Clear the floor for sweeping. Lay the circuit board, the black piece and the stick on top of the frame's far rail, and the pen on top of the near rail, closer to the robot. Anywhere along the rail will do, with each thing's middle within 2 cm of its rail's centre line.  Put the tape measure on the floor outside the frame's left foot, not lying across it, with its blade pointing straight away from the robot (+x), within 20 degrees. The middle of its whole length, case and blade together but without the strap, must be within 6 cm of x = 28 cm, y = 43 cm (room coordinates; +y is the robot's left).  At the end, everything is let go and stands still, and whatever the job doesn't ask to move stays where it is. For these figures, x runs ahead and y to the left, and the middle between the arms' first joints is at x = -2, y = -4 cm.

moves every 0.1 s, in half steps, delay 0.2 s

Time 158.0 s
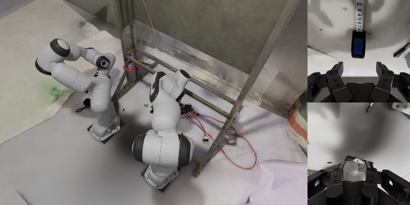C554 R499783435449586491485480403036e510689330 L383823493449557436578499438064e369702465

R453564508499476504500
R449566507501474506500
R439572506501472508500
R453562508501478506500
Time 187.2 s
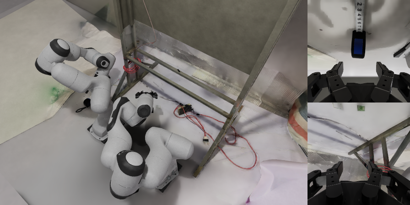C554 R492783469502558581400500502050e475720315 L383823492449557436578500438064e369702465

R479580521
R476582527
R478598531e424580542
R480576530e438560540
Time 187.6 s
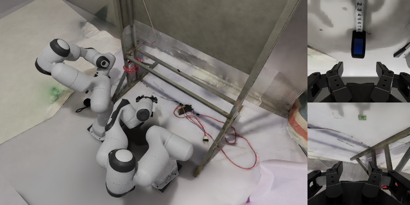C554 R492794468504559580400500506050e468725319 L383823492449557436578500438064e369702465

R479578536496496501500
R474584541494494501500
R472600545494494503500
R475580539494494501500
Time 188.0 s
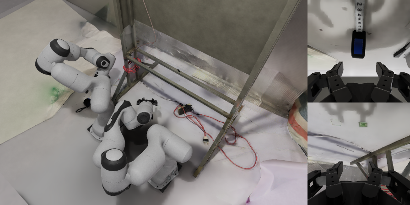C554 R492805470504559580400500506050e460733323 L383823492449557436578500438064e369702465

R476582545494494501500
R473586551494492501500e454602544
R471594553494490501500e455608549
R474582547494492501500
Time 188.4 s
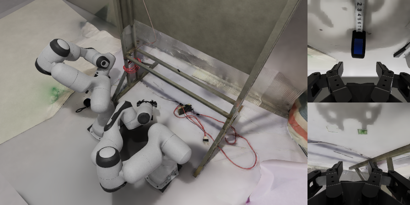C554 R492815474504561579400500504050e454742328 L383823492449557436578500438064e369702465

R478576545496494501500
R478570542494494503500
R477568539494494503500
R477564535493494505500
